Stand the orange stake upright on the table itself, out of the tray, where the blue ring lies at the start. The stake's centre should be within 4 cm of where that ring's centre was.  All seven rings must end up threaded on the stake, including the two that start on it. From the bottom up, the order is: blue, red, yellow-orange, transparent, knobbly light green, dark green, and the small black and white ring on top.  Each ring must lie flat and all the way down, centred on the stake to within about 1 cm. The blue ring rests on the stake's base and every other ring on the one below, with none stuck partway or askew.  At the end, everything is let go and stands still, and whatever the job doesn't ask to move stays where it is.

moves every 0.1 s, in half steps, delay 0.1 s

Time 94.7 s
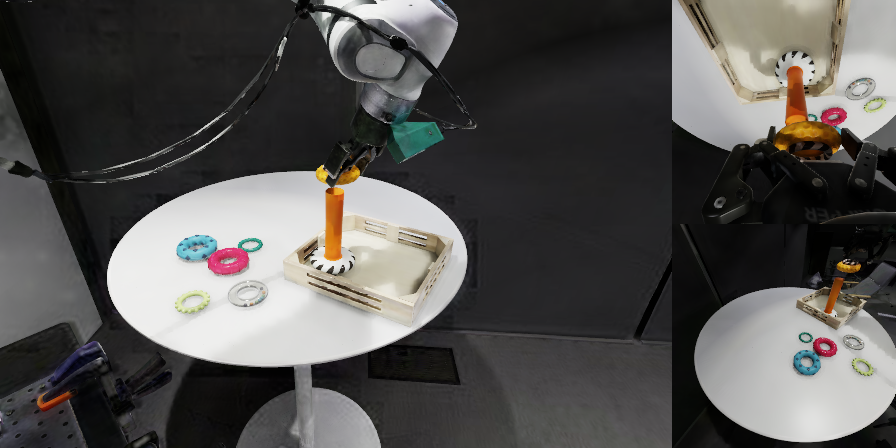C528 R504573425464588532434500425085e429482344

R540524450501494504490
R539532452503492503490
R539538452503492503490
R546544444503492503490
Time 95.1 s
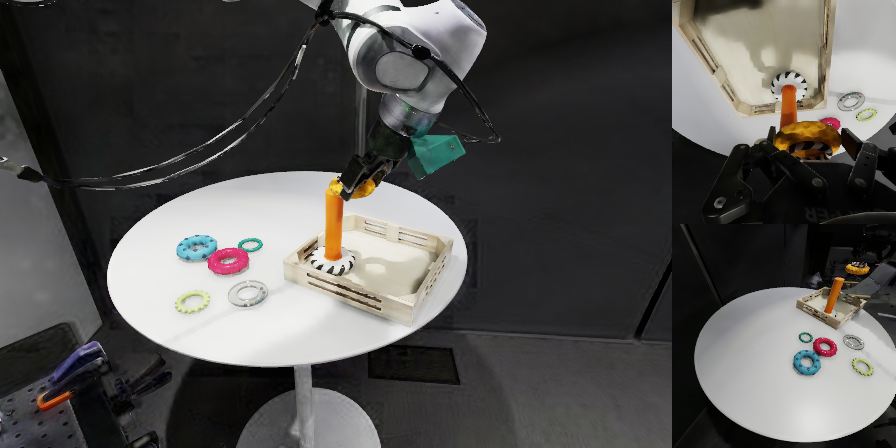C528 R511576415464588532433500426085e433483341

R540534456503492503490
R543538453503492503490
R545540454503492503490
R551546448503492503490
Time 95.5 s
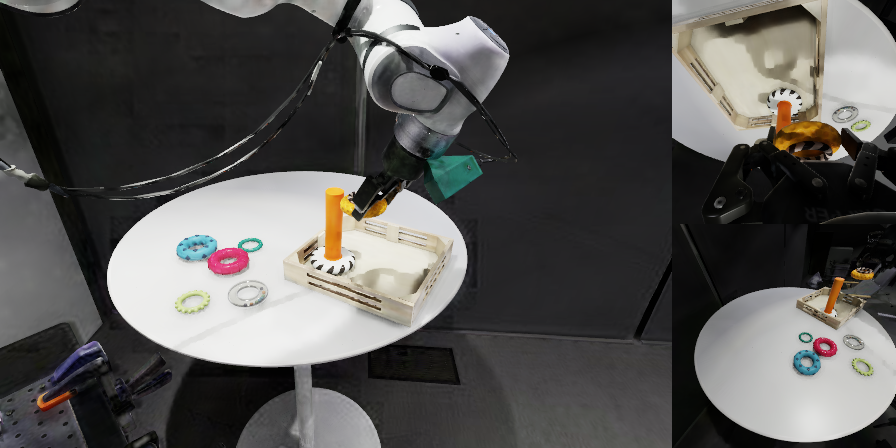C528 R516582407464588532433499426085e436485340

R544538462503492503490
R545542460503492503490
R548548459503492503490
R550554451503492503490
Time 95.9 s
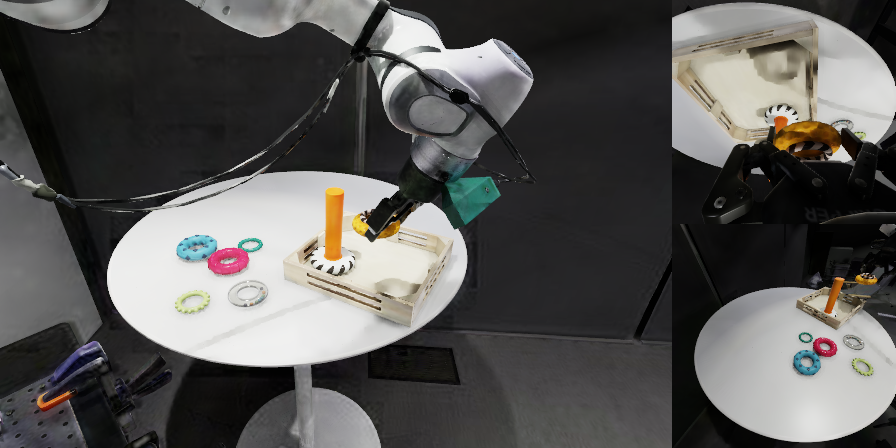C528 R521588399464588532433499426085e440488338

R542544463503492503490
R542548461505492504490
R544552462506492502490
R544556462506492502490
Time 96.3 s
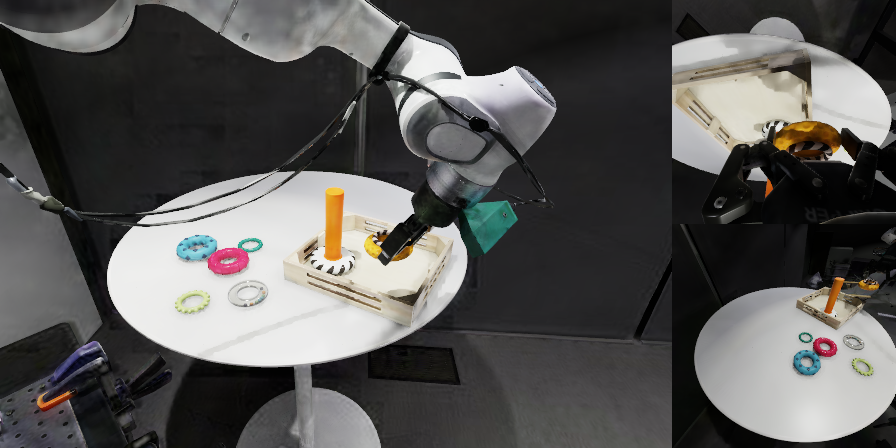C528 R527596391464588531433499426085e445493337

R537564470505492504490
R532566481505492504490
R525562494506492502490
R518544504506492502490
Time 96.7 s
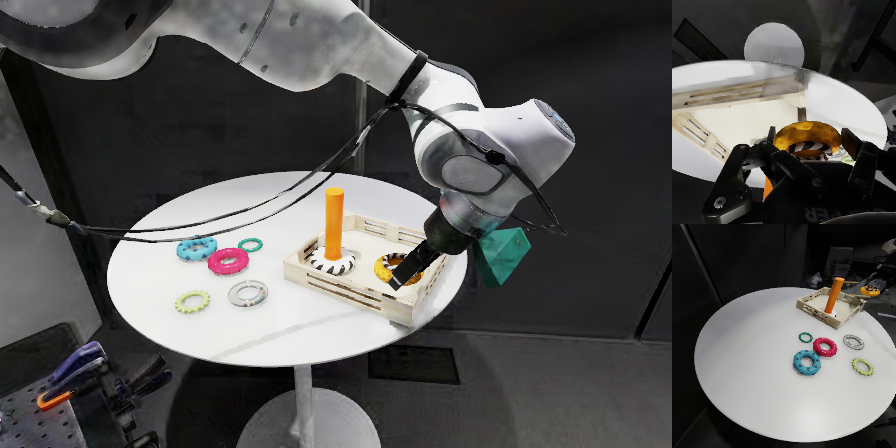C528 R531604385463588531433498426085e449499335

R516536510506494500490
R517532512506494500490
R518530510506494500490
R518532510507494498490
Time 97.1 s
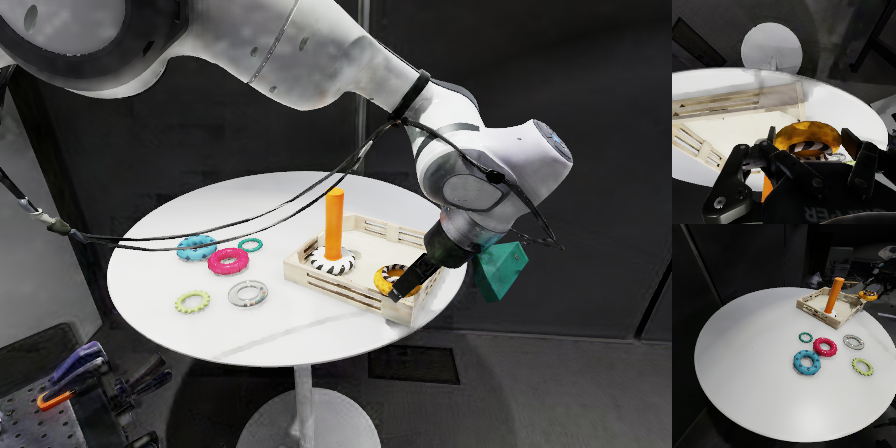C528 R530609385462588530434497425085e450502336

R518526508507496498490
R518526508509496499490
R518524510509496499490
R518526510509496499490
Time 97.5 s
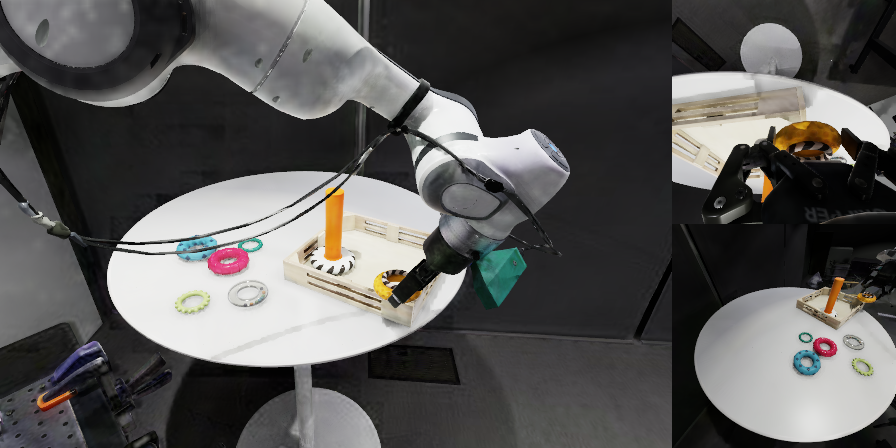C528 R531612385462588529434497425085e451504336

R518526510509496499490
R518522510507496498490
R517516512507496498490
R517512512509496499490
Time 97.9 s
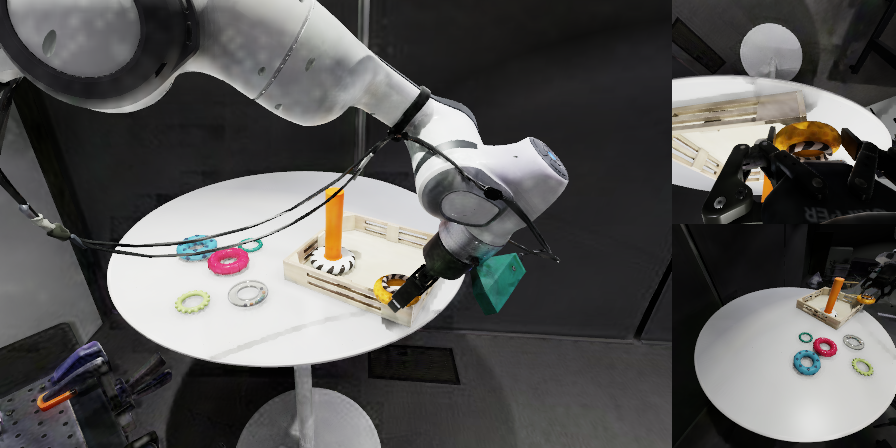C528 R531614384462588529434497425085e451505336

R515510511509496499490
R516510510509496499490
R516510510509496499490
R516510510507496498490
R516510510506496500490
R515510511506496500490
R516510510506496500490
R514510509506496500490
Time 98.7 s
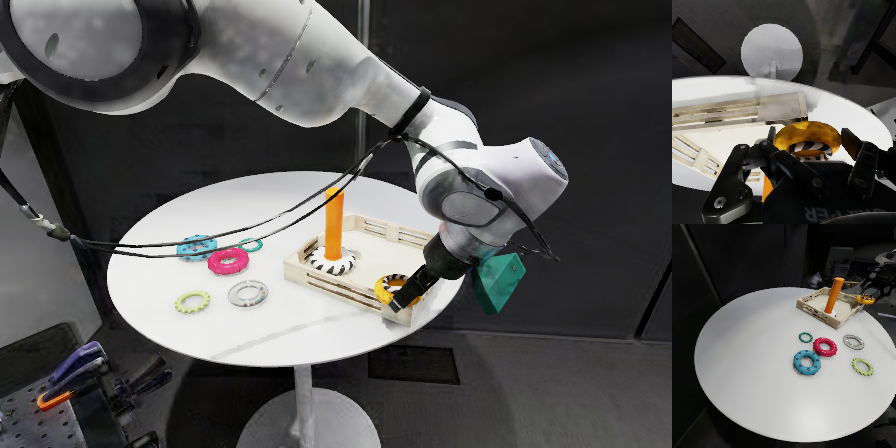C528 R531615385462588529435497424085e452506336

R512508508506496500490
R512508508506496500490
R512508508506496500490
R512508508506496500490
R512508508506496500490
R512508508506496500490
R511508506506496500490
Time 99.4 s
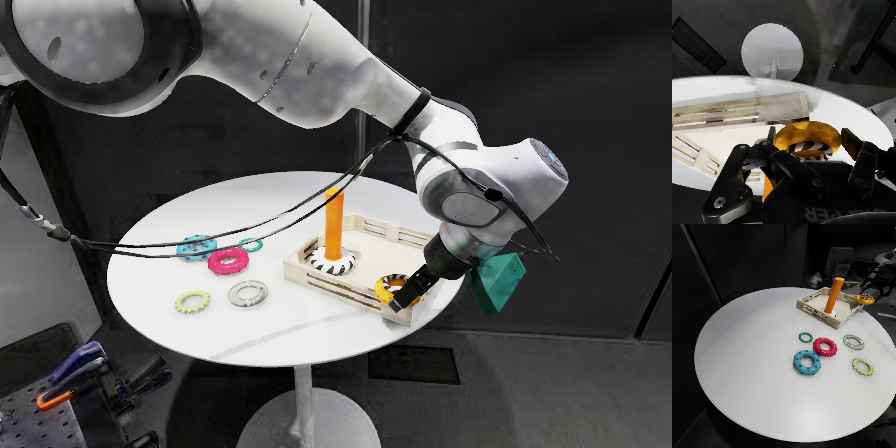C528 R531615385462588530435498424085e452506336

R509506503
R506502502
hold
R499496504
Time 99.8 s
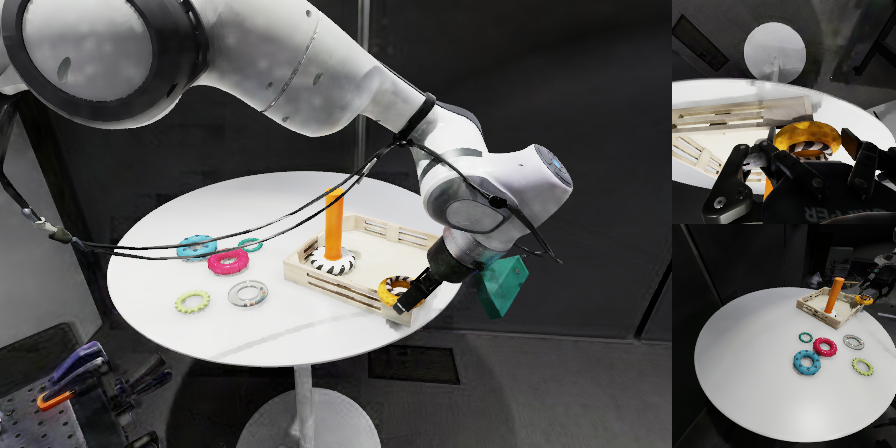C528 R533616385462587531435500424085e453508335

R497496503
R496498501
R494498498
R496498499
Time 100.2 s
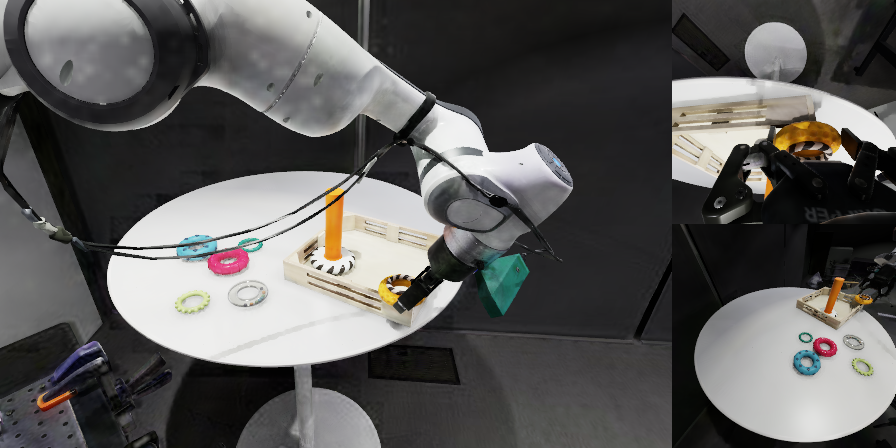C528 R533616386463587531436500423085e453509335

R497498497
R498498499
hold
R498498499499500502514
hold
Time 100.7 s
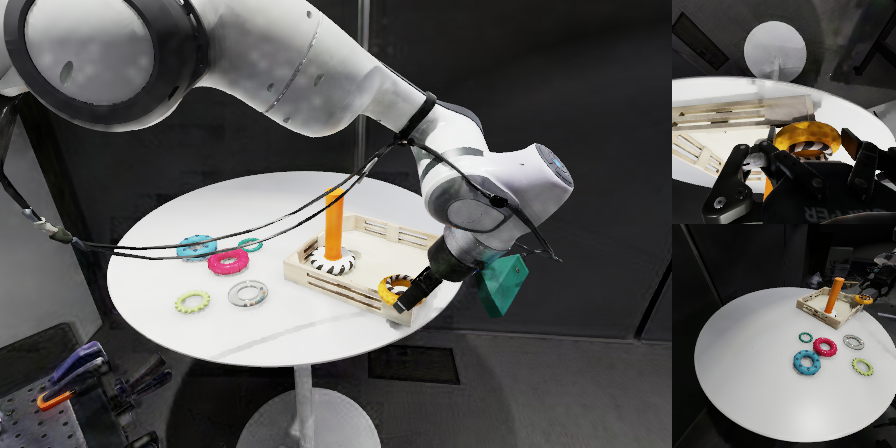C528 R533616386462587531436500423085e453509335

hold
hold
R508500490
R519500481
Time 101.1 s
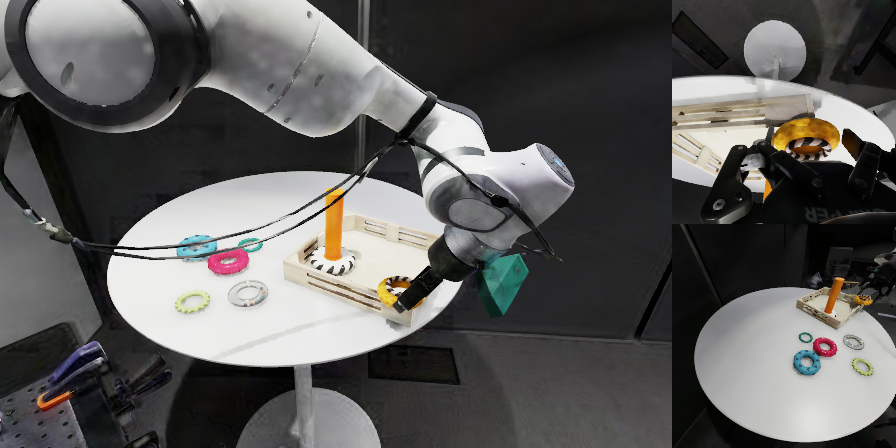C528 R533616386462587531436500423088e454509335

R528500473
R535498472
R531474477
R527448484
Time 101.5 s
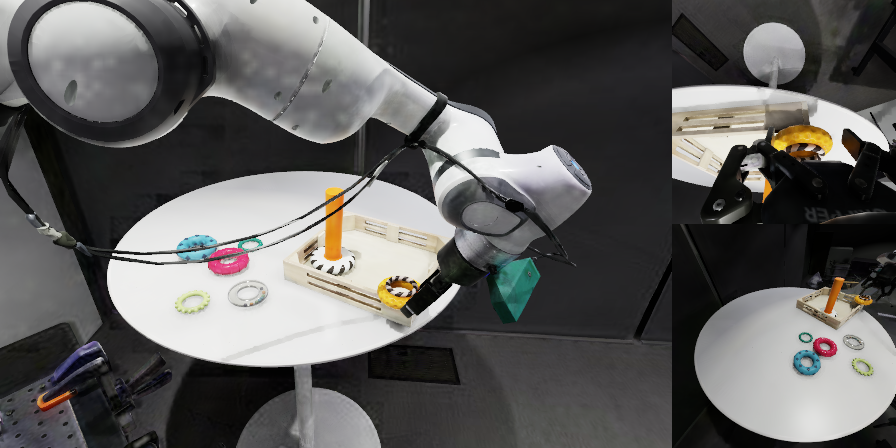C528 R536615383461587531436499423088e455511333

R511432497491504489500
R497424509482506479500
R478426522470510469500
R461428527464512463500
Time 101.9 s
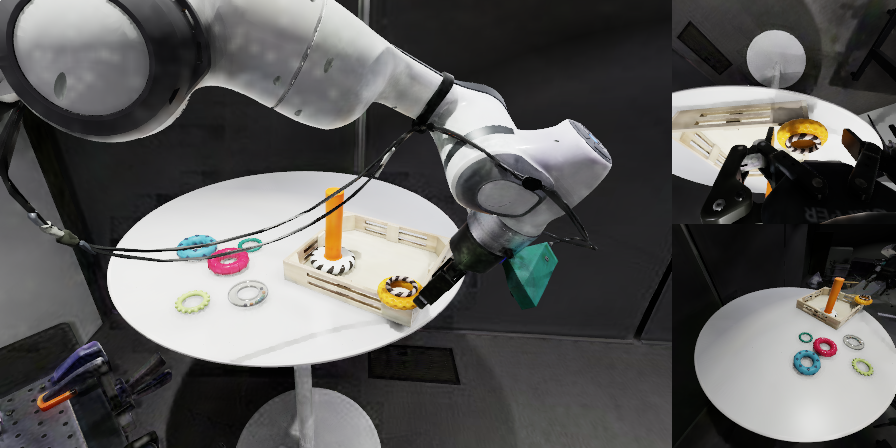C528 R541607381466590529436500423088e454508333

R449436525461512459500
R442442514461514459500
R444454504465514461500
R446466499467514461500
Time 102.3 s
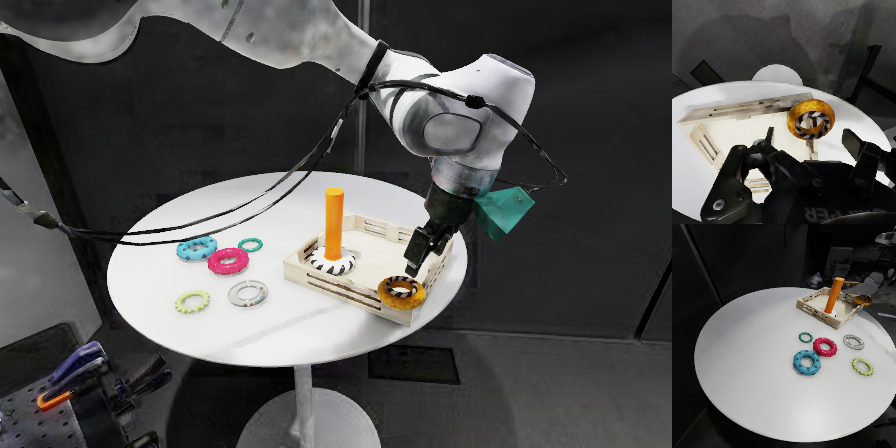C528 R538598388485598511434498425088e442494342

R455490489478512472500
R465508486489510482500
R477520480497508491500
R489520475500508494500
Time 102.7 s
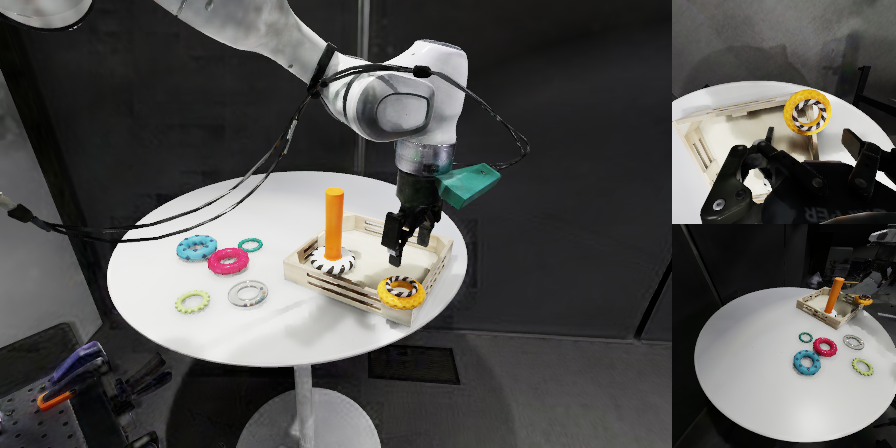C528 R533598390497600499432498427088e432487347

R494514479500508494500
R496510488502506494500
R496512492502506494500
R497514497502506494500
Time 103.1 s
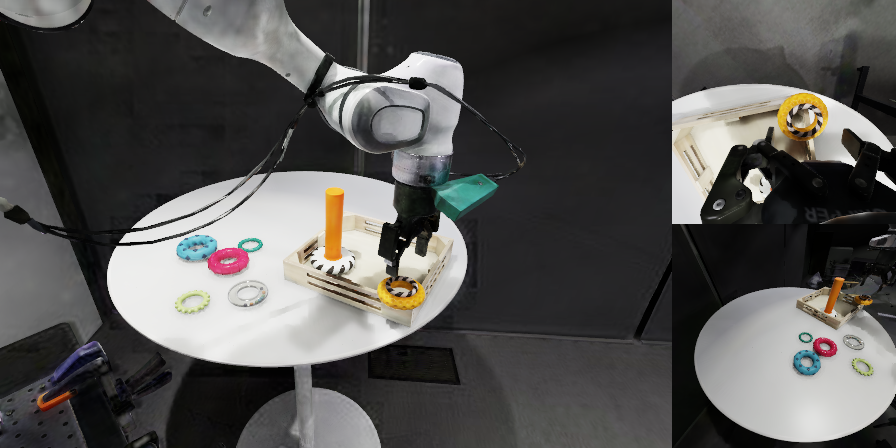C528 R532601388497600498431497428088e432487347

R499512497502504494500
R498508499502504494500
R497504501504504495500
R499502502504504495500
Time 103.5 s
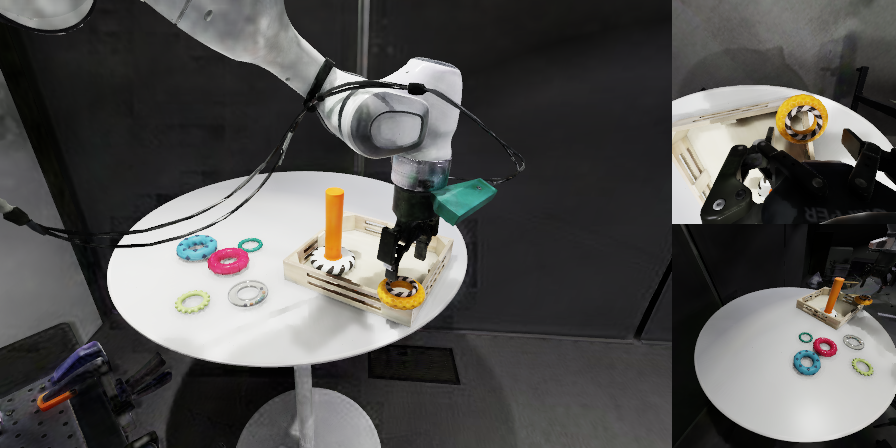C528 R531602387497600498431497428088e432487347

R499500502504504495500
R500500500504504493500
R500514500504504493500
R497524501504504495500
R496532501504504495500
R497524501504506495500
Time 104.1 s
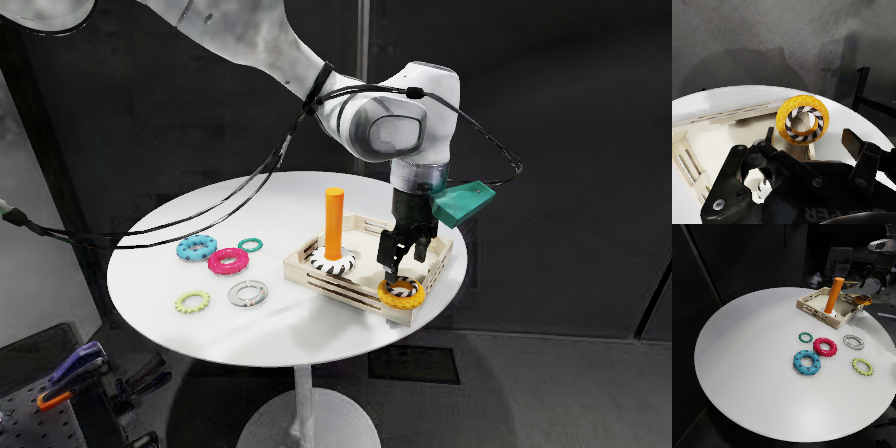C528 R531604388498600498431497428088e432487347

R500522500504506495500
R502518501504506495500
R501516503506506496500
R501514503506506496500
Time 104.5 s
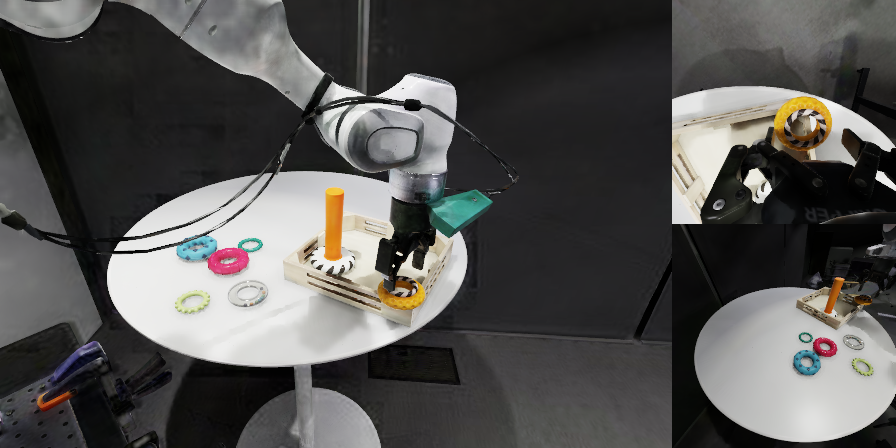C528 R531608387498600497431497428088e433489348

R501514503506506496500
R501514503506506496500
R501512503506506496500
R503510505506506496500
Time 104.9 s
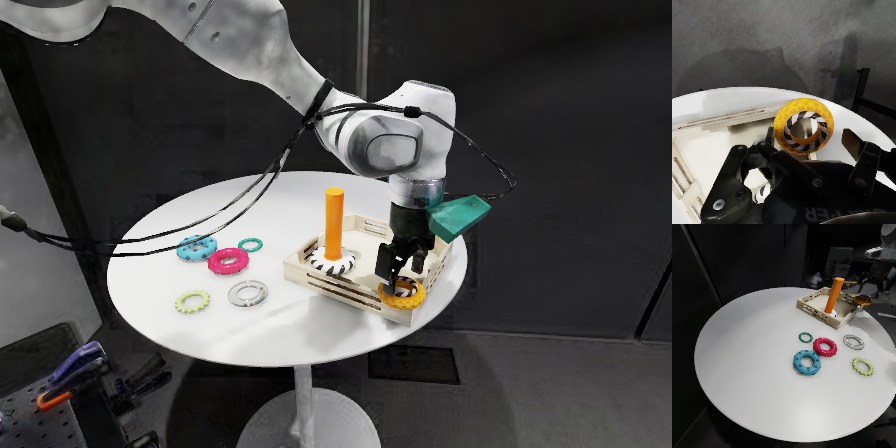C528 R531610387498600497431496428088e434490348

R503506505506506496500
R503502505506506496500
R503500505506506496500
R503498505506506496500
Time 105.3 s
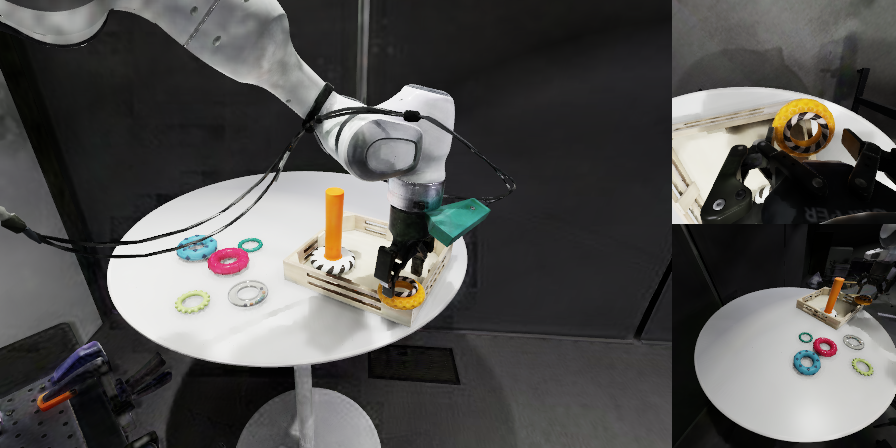C528 R531611387498600497431496428088e434491349

R501500503506506496500
R497500501503504497500
R496498501
R494498500
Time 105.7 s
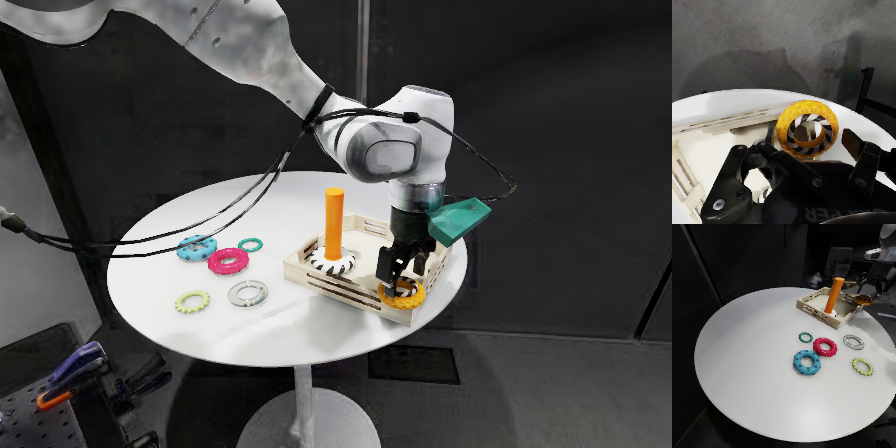C528 R532611388500600498430499428088e434491349

R494498500
R494498500
R494496500
R494496500
R494496500
R494496500
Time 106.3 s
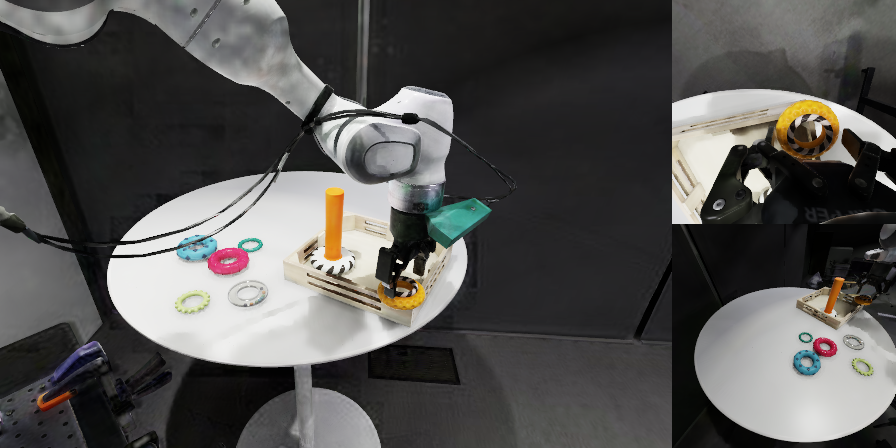C528 R532612388500600498430499429088e434491349

R494494500
R494494500502502501460
R494494500502502501460
R494494500502502501460
R494494500502502501460
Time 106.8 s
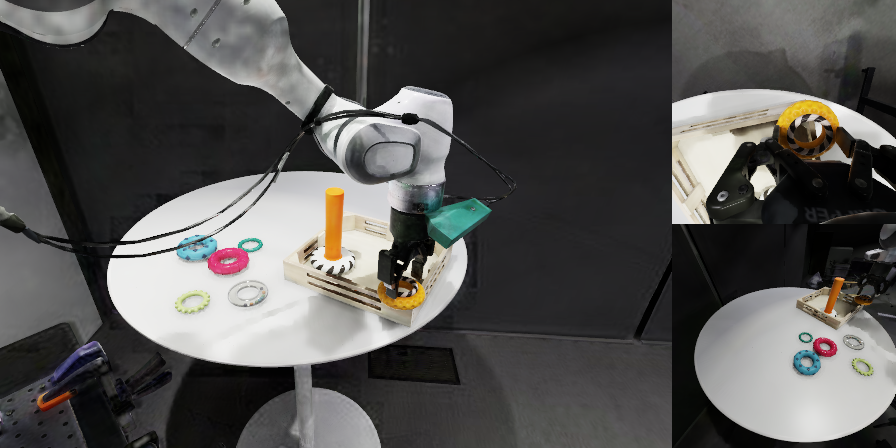C528 R532612388500600498430499429070e434491349

R492496499502502501460
R491500497502502501460
R492498497502500501460
R492498497502500501460
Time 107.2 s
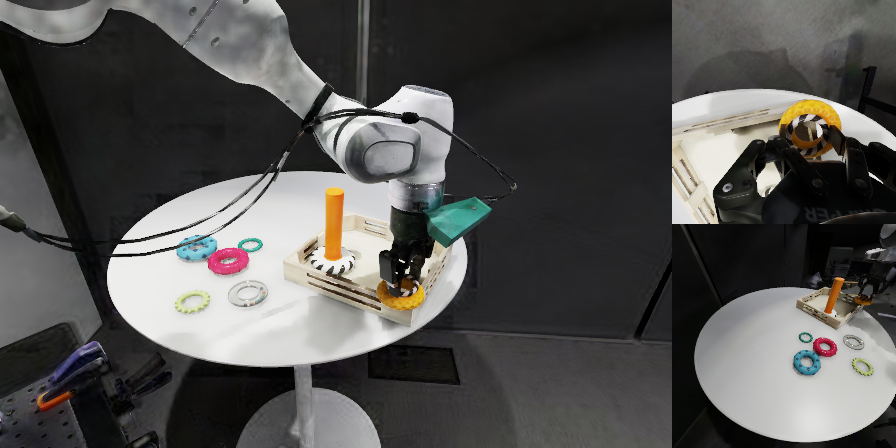C528 R532611388500600499429500429060e434490348

R492498497
R492498497
R494498498
R494498498
R494472498
R492444499
R465438505
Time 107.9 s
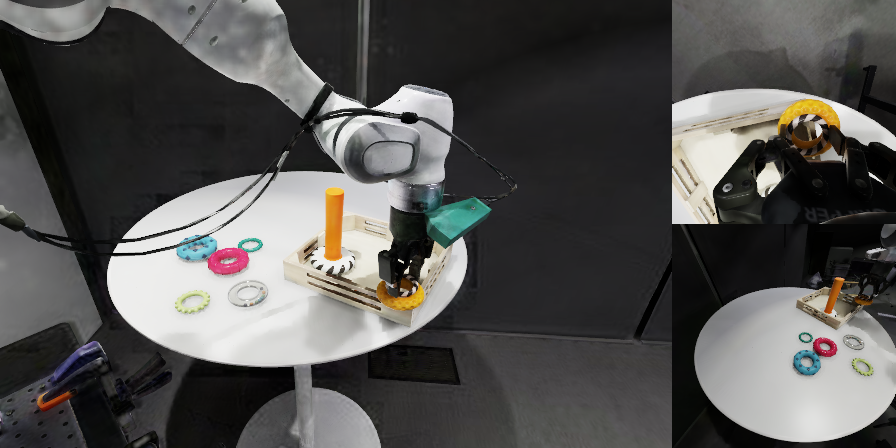C528 R532611388500600499429500430060e434490348

R434440507
R426454507
R411474506
R407488507494498500490
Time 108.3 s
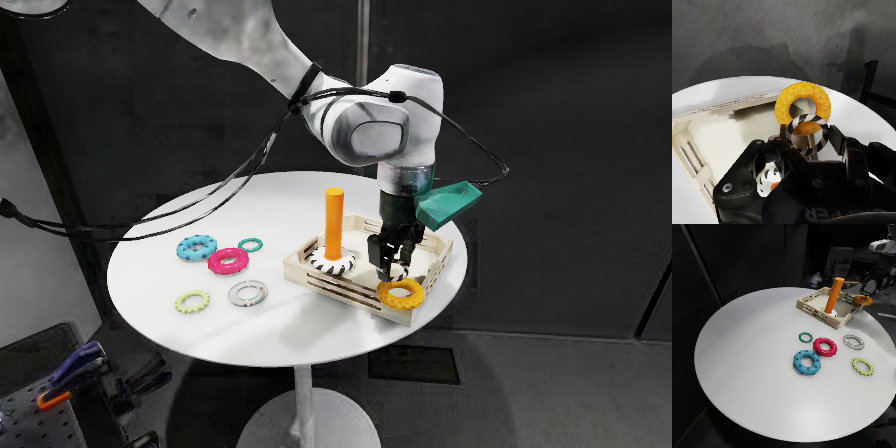C528 R527604390500600502429501430060e430484346

R401498505494498498490
R423498502495500496490
R423496502
R422494501
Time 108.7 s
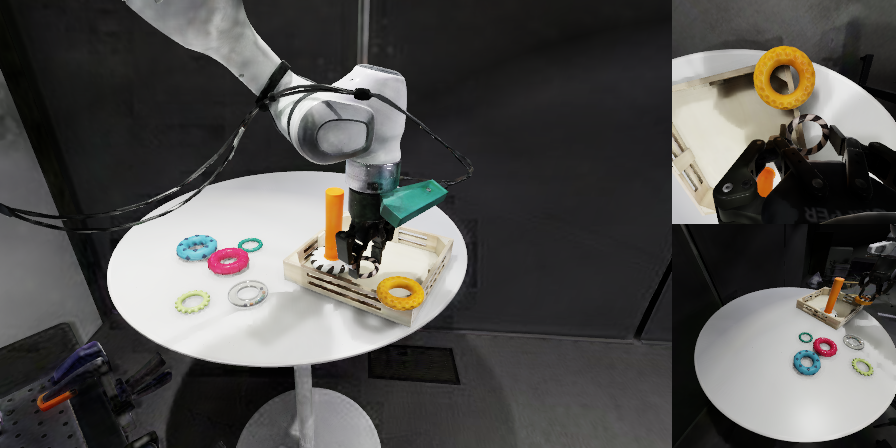C528 R512605393499600501429500430060e423478346

R413494502
R432492501
R429492504
R425492504
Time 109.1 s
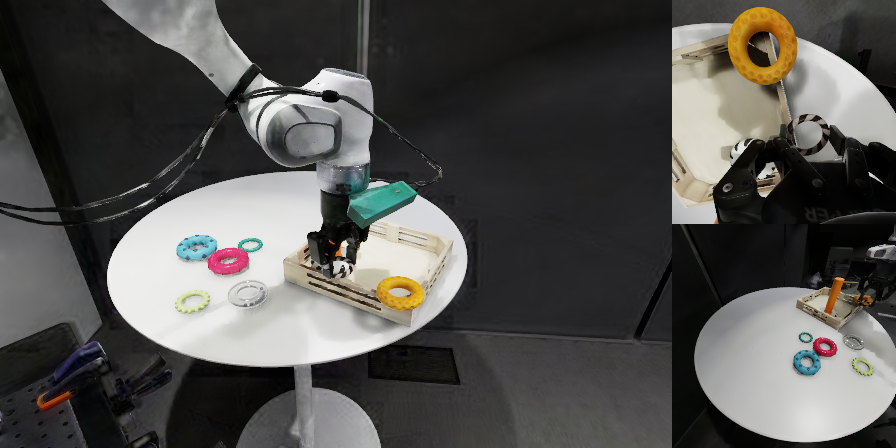C528 R501606395499600501429499430060e417474345

R416494506
R434492503
R431492504
R429492506
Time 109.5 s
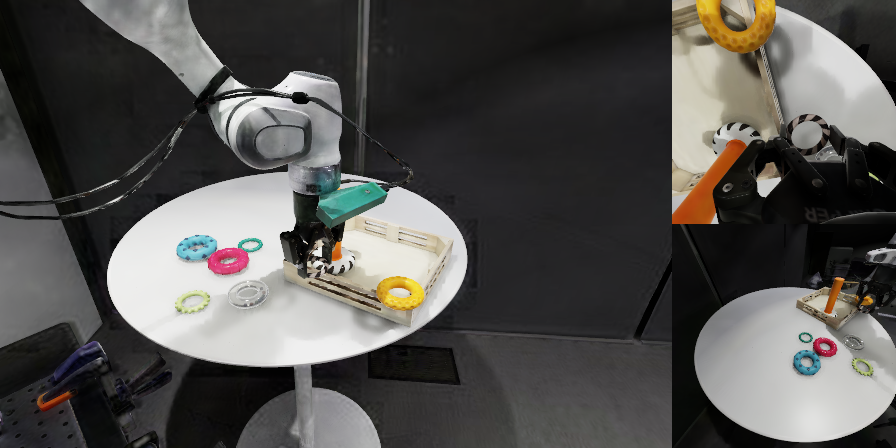C528 R489608397499600500429499430060e412470344

R420494507
R437492506
R434492507
R432492507
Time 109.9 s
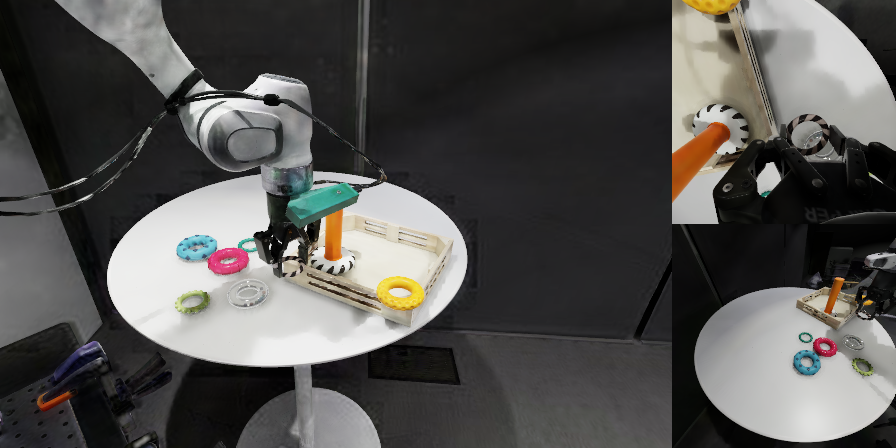C528 R478609399499600500429499430060e409468343

R423494510
R439492507
R436492508
R434492509
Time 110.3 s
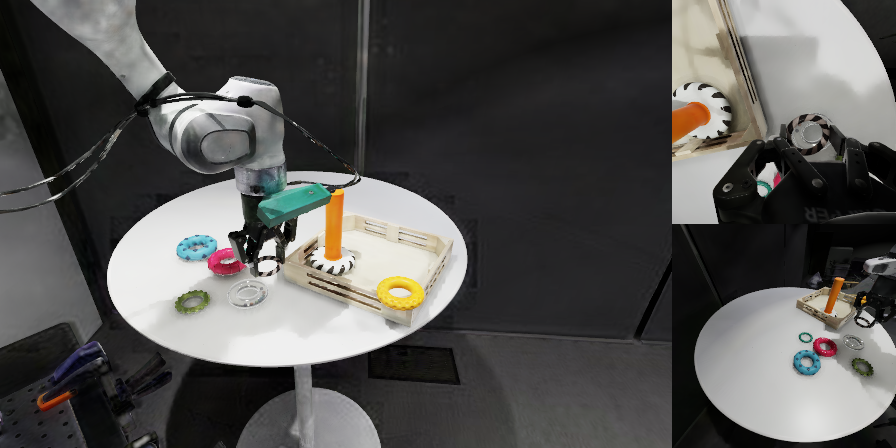C528 R465610401499600500429499430059e404466342

R425494511
R442492510
R437492511
R435492512
